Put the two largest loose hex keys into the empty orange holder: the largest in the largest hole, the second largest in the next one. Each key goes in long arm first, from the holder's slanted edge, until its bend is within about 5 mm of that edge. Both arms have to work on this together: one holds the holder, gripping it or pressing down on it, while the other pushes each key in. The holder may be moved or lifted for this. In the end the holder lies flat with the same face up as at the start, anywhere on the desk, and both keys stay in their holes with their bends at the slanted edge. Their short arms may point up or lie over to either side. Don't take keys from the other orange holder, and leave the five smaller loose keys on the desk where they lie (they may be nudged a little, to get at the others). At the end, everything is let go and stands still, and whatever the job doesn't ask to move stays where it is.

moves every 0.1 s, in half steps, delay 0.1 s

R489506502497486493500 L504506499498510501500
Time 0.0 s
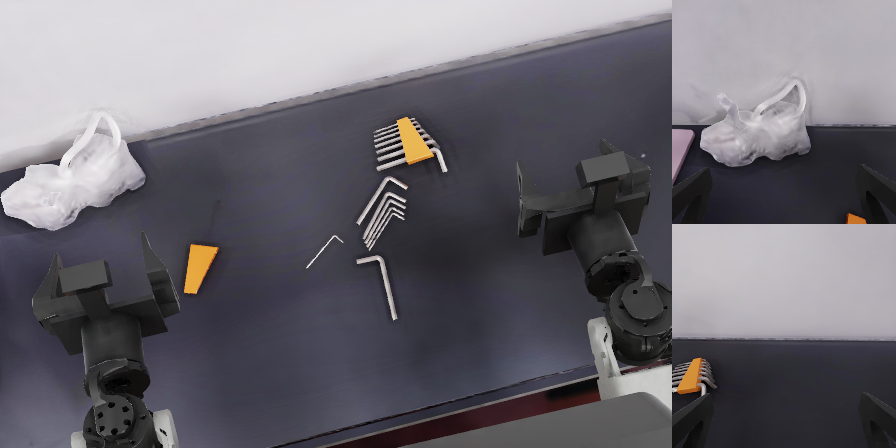C577 R560779335477539589597501524089e593764180 L439778308477537590597500524089e482764156

R476512498497470485500 L508508500497520503500
R473514502497462479492 L508514500495526505500
R475514502497462479492 L503516497494524507500
R473516502496462481491 L507514497495524505500
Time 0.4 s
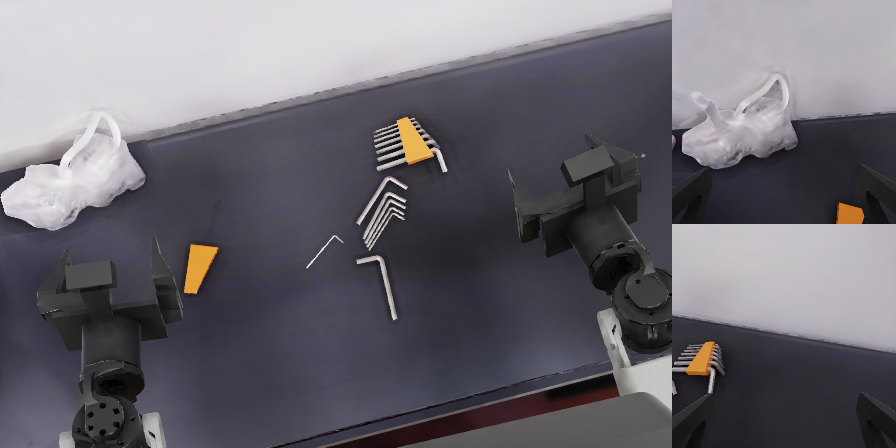C577 R556781336464545582589491544081e606763187 L442780309491539591600501510089e474764154

R473516502498462481500 L509514498495524505500
R475516502496464481494 L509514498495526505500
R475514502496464481500 L506512499495526505500
R475512502497462479493 L506512499497524505500
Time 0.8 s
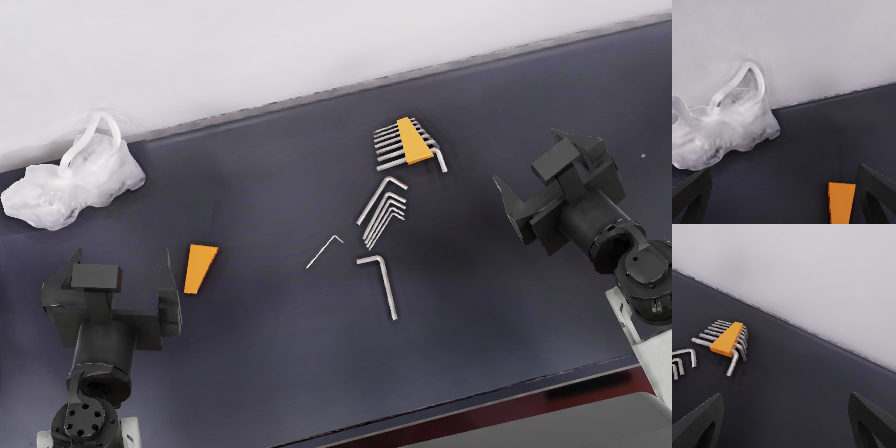C577 R550785336451552570574483565074e621762199 L444784308506543590600502493089e463763152

R475514502499462479495 L506512501497524505500
R476514505499464479493 L508510502497526505500
R476514505496464481500 L508510502497526505500
R476512505496462481494 L505510503497524505500
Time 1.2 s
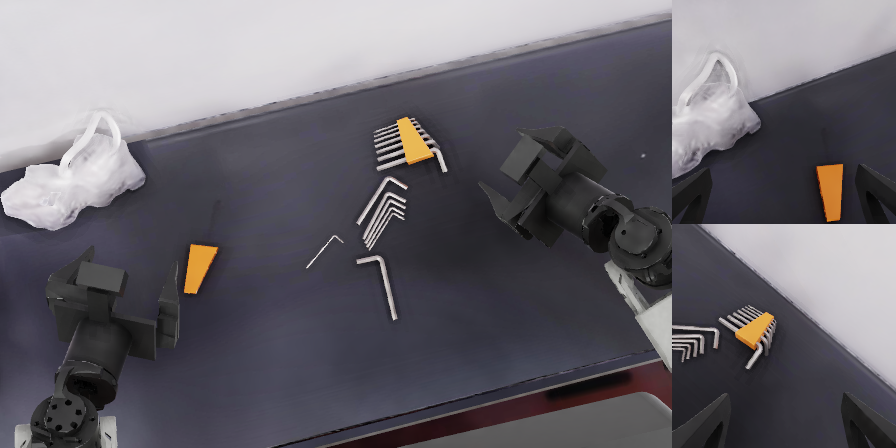C577 R544788336443559557555476580067e632759212 L446787307518545587598503478089e453761152

R480512508499464479500 L505512503495524505500
R481510510499464479493 L508510502497526505500
R476510507498464481495 L505508503497526505500
R477510509498464481493 L506510501497524505500
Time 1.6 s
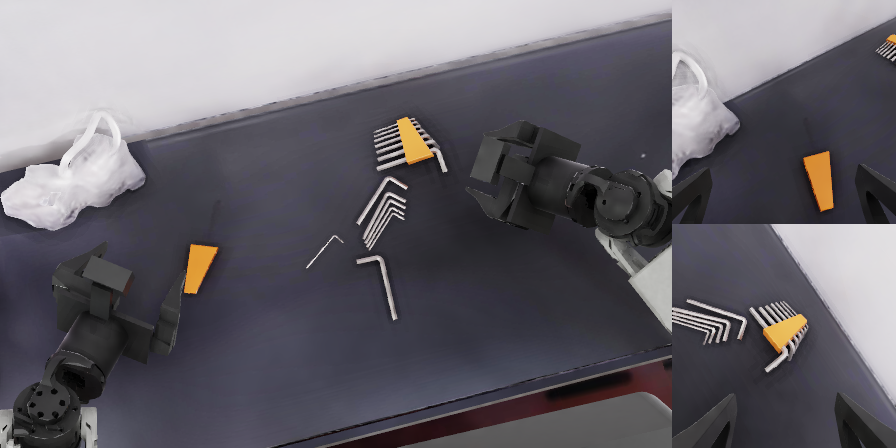C577 R539791336439569539529473592059e640755229 L449790307532548582592504462089e442759155

R479508510498464481500 L505512503497524505500
R479508510498464481493 L506510501497526505500
R478506513500464482500 L503512503497526505500
R477508511500464482493 L503508505497524505500
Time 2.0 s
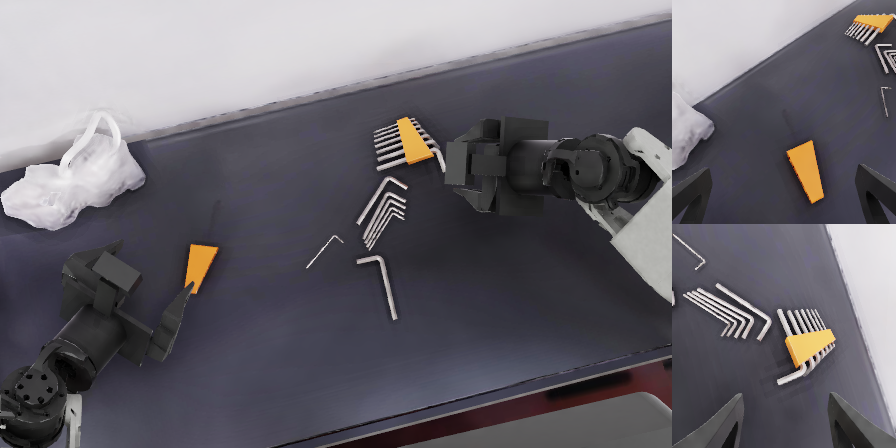C577 R534794336441578522501473596050e641751246 L451793307545551573584503446089e433757159

R475508511498464483500 L503510503497524505500
R475508511498464483494 L506510501497526505500
R474506513498466481500 L503512503497526505500
R473506510498466483493 L501510504497524505500
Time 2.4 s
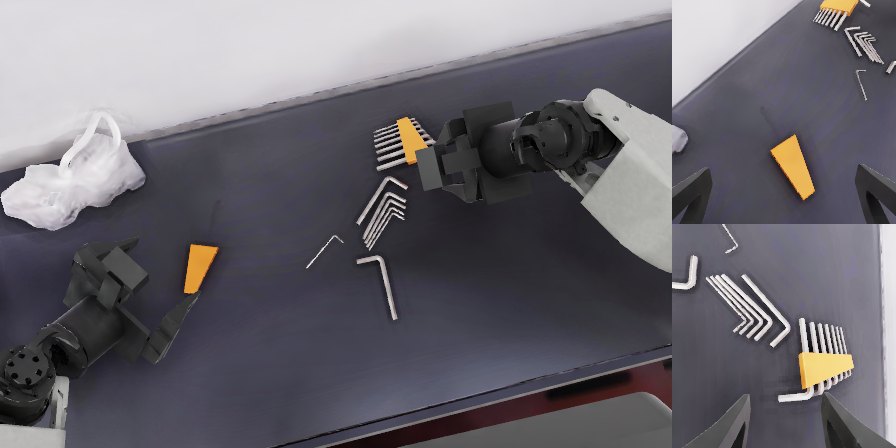C577 R530797336449586506473477594043e638748260 L454796306556554563574502432089e424755164

R467504509497464485495 L503508507497524505500
R468508507498464483493 L503510505497524505500
R468508507498464483500 L501510504499524506500
R466506506498464483493 L499510504498524508500
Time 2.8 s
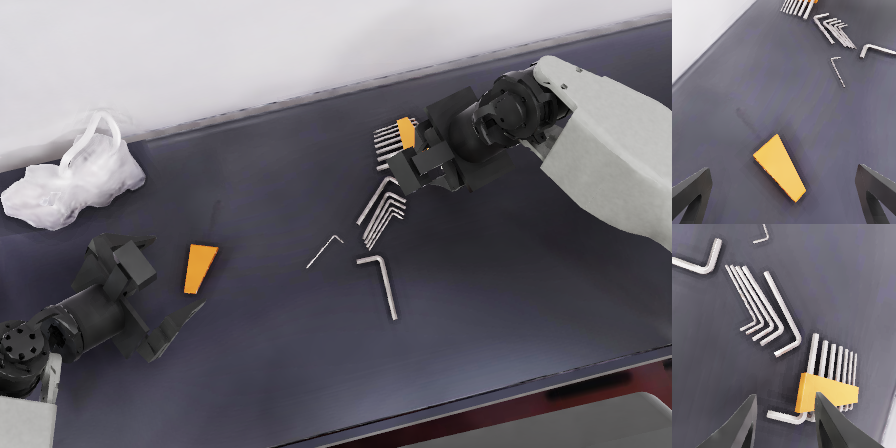C577 R524801337462592491445486583033e629747274 L457799306566556550560501420089e417754172

R468508507498464483500 L501512504496524507500
R468508505497468485494 L501508504497524505500
R470506503497472487500 L498506508499520504500
R477504501498478491500 L494504507501514506500
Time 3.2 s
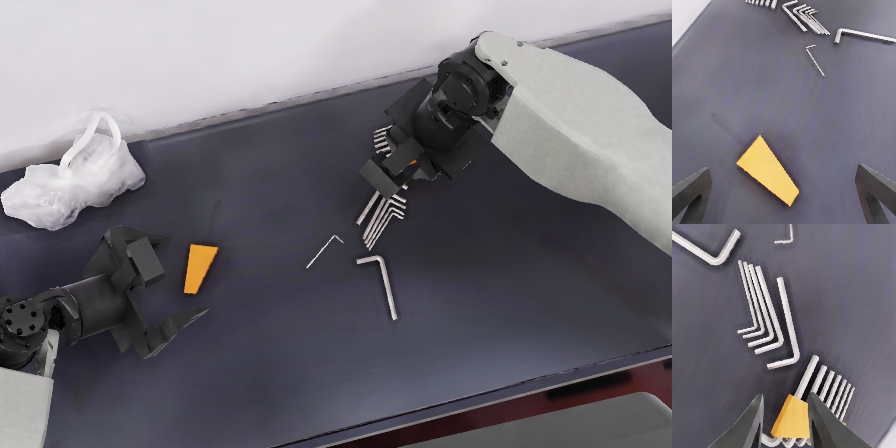C577 R520803338476595482427495568025e621746283 L459801306572558537546499411089e413753178

R484502498499486496500 L495502505501508504500
R488504497497488493495e485486527 L498502500499508504500
R491510496496484491495e482482533 L500506498497512503500
R487506501498482491500 L500506500499514504500
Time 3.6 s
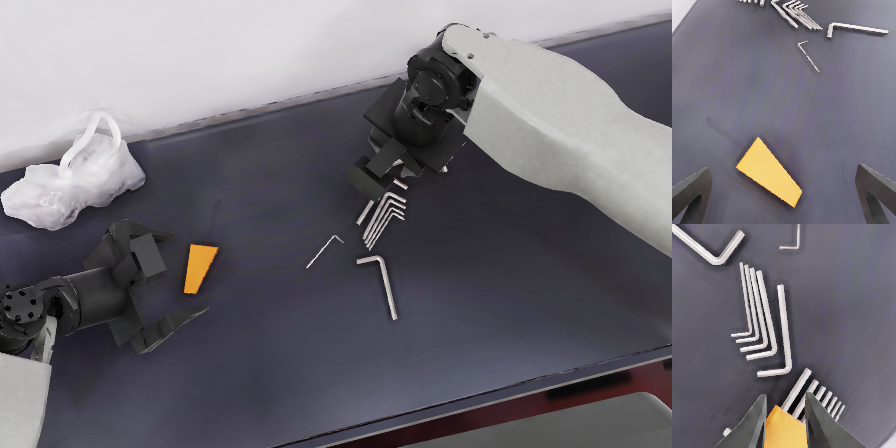C577 R518804338482596480421499561022e616745287 L459802306574560532541499409089e412753181

R482500506499482494500 L495504505501512504500
R484500498499488496500 L493502504501506504500
R492504492499494498500e494488517 L493500504
R498502491e504488511 L496498501
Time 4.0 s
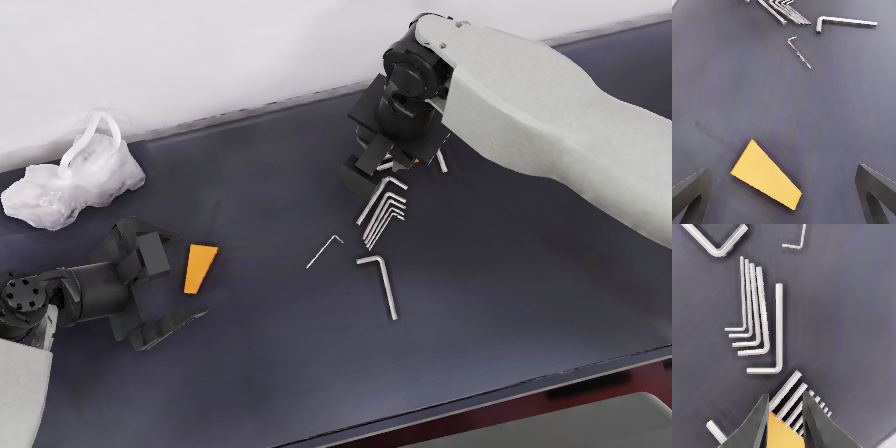C577 R515804339488597478416502554020e612743292 L460803306575560528536499407089e411753184

R505502497 L496500499
R503498503 L496500499
L496500499
R501502494 L496500499
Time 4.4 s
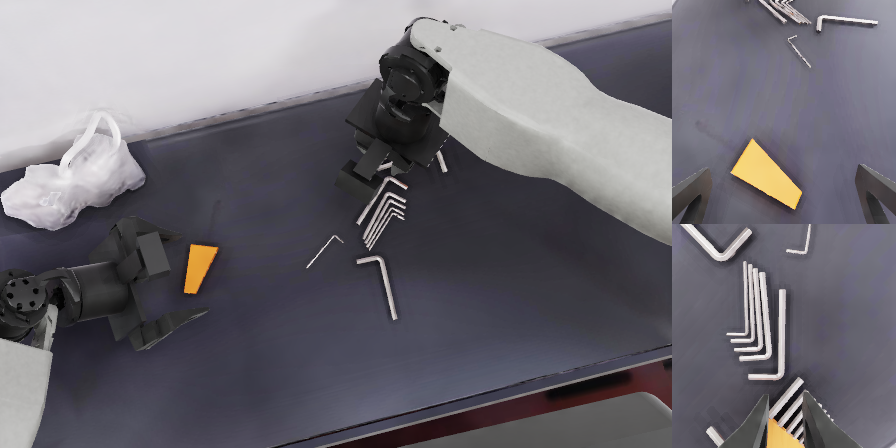C577 R515804338489597478415502553020e612742293 L460803306575561528535499406089e411753184

R501502496
R501502496
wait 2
R491508486488502507500 L500506500500518500500
R484514472476502515500 L501510502500534500500
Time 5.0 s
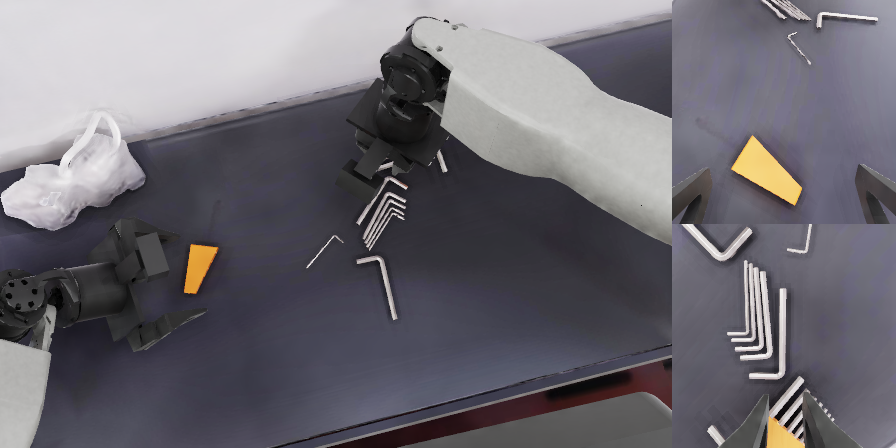C577 R515804337487596475416502554020e612742292 L460804305576561524531499405089e410752187

R481522465471502518492 L495510513502538500500
R479526460472502516492e491510494 L491504522504536501500
R476526462479500511494e492504498 L495510519502530500500
R484522474490500506500 L499514514502520500500
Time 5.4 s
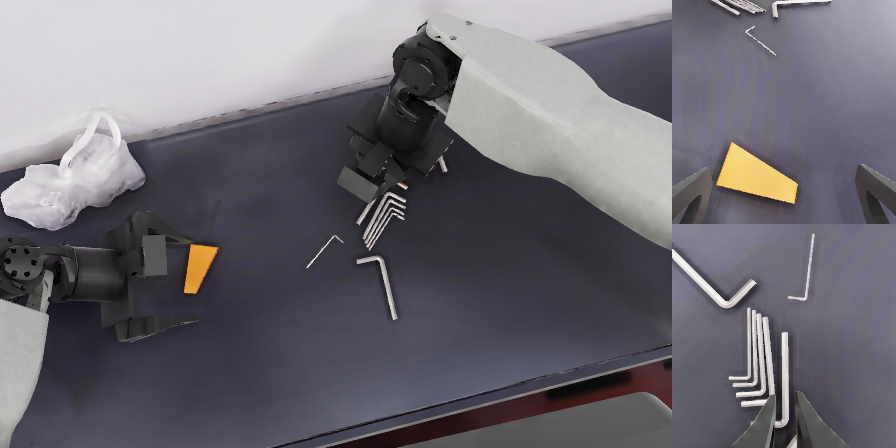C577 R512808331477588459416504555012e612744291 L460807304579561504507498400089e409752196

R483512484497500505500 L494510519502512500500
R485508486497500505500 L500510508500510498500
R489512487 L503514505
R494514492e498494508 L505514503
